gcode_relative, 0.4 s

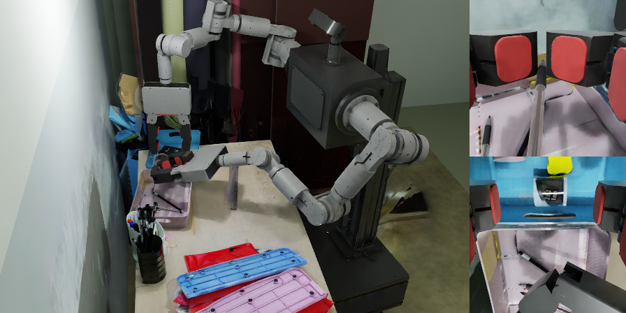R 524 -284 126, 0 0 -100, -92 38 0, 106. L 612 -179 124, 68 -63 -37, -70 -72 -6, 1. Camera 874 1408 1261, -29 -77 -56, -94 35 0

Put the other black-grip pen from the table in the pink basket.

T1 G91 G1 X0.0 Y0.0 Z0.0 A0.0 B0.0 C0.0 S105.6
T2 G91 G1 X-0.7 Y-1.9 Z-19.8 A4.2 B4.5 C-3.1 S0.0
